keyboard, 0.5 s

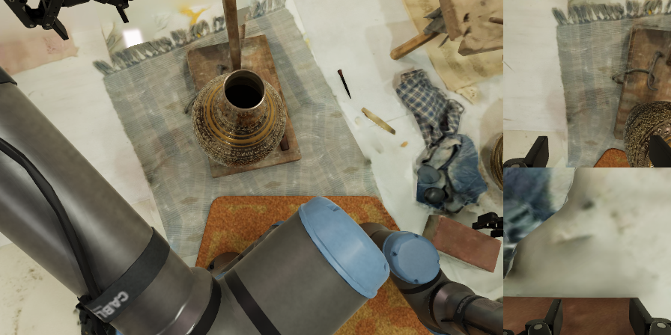R 817 889 -60, -8 97 -21, 93 0 -37, 61. L -199 451 283, 1 100 0, 93 0 36, 88. Camera 932, 9 99 14, 100 -10 0

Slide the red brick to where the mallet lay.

R> a5 f1 s28 e6 x1
